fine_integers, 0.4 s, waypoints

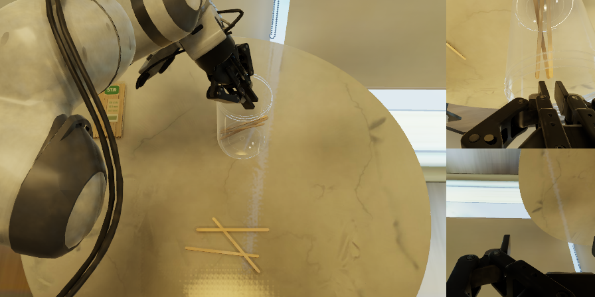R 342 -362 376, 45 1 -89, -1 100 1, 88. L 578 -47 149, -23 -51 -83, 91 -41 0, 14. Camera -3 -2 958, 51 0 -86, 0 -100 0
34189,-36162,37620,-123,26704,102,8753,57751,-4685,14857,23015,14823,-7020,1432

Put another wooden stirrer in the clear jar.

34187,-36161,37619,-122,26704,103,8760,55788,-2811,19576,22821,15096,-6874,2167
